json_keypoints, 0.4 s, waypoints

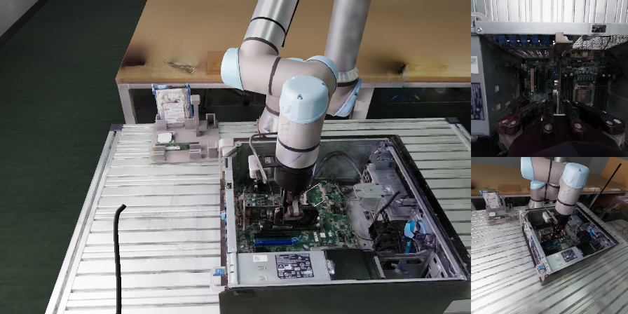R 457 -55 133, -1 0 -100, -100 -3 1, 16. Camera 981 -187 764, -75 3 -66, 3 100 0
{"arm": {"points": [458.3, -54.6, 253.1, 475.1, -54.5, 132.9, 439.3, -55.4, 133.2]}}

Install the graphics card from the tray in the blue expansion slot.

{"arm": {"points": [457.1, -65.4, 200.9, 465.9, -65.5, 80.8, 445.8, -66.0, 81.0]}}
